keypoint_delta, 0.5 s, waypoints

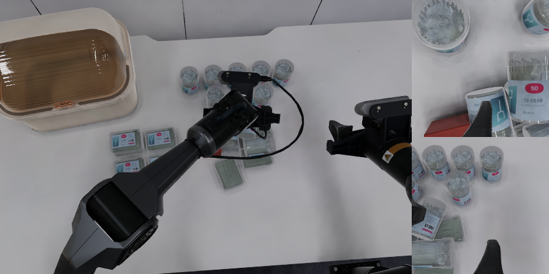R 287 594 245, -16 68 71, 98 5 17, 65. L 90 716 314, 16 92 36, 98 -12 -14, 77. Camera 845, 0 94 34, 100 0 0

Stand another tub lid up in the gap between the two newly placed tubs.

R500501499505501500496500499 L510507503499500498509501498
